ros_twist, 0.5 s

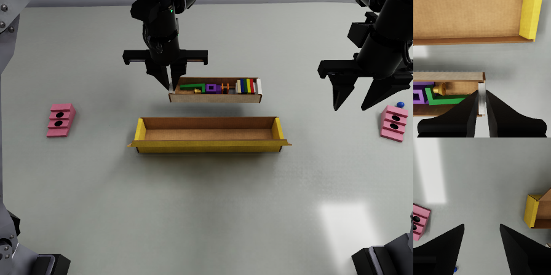R 258 -262 127, 1 0 -100, 1 100 0, 49. L 374 80 78, 9 -2 -100, 4 100 -1, 9. Camera -88 8 471, 62 -1 -78, -2 -100 0

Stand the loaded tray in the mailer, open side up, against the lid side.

right_twist: {linear: {x: 0.000, y: 0.000, z: 0.000}, angular: {x: 0.00, y: 0.00, z: 0.00}}
right_gripper: {position: 0.050}
left_twist: {linear: {x: -0.102, y: -0.015, z: 0.016}, angular: {x: -0.02, y: -0.15, z: 0.03}}
left_gripper: {position: 0.000}
